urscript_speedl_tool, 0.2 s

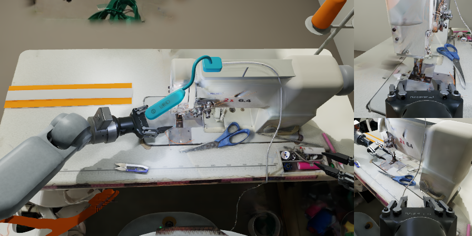R 394 588 162, -56 62 56, 71 0 70, 36. L 2 725 328, 84 41 35, 37 4 -93, 59. Camera 756, 4 91 41, 100 -5 0

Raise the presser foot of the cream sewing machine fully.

speedl(in_tool([0.000, 0.000, 0.000, 0.00, 0.00, 0.00]), a=5) # right
rq_move(164) # right
speedl(in_tool([0.003, -0.019, 0.007, -0.37, 0.10, 0.14]), a=5) # left
rq_move(112) # left
